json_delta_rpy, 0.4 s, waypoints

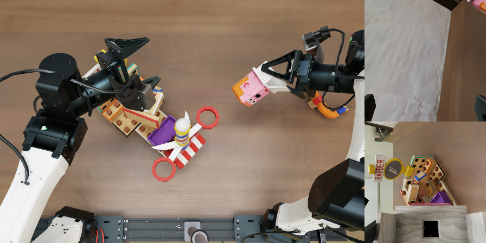R 340 -215 259, 31 81 -50, 3 -53 -85, 81. L 331 59 337, 59 -79 -19, -51 -19 -84, 89. Camera 32 -2 896, 29 -1 -96, 0 -100 1

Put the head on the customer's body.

{"right": {"position": {"x": 17.0, "y": 11.2, "z": 41.2}, "rotation": {"roll": 12.8, "pitch": 13.9, "yaw": -6.4}, "grip": 0.68}, "left": {"position": {"x": 10.9, "y": -59.7, "z": 0.8}, "rotation": {"roll": -6.0, "pitch": -6.1, "yaw": -16.4}, "grip": 0.94}}
